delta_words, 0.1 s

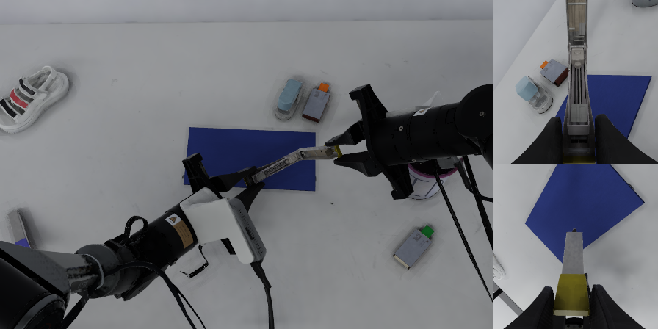R 122 718 372, -59 76 26, 41 56 -72, 19. L 4 796 363, 69 30 66, 44 55 -71, 18. Camera 868, 0 90 44, 100 0 0

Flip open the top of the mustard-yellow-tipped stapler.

R right 21 down 12 away 25 tipaway 0 close 2 L tipaway 0 close 14
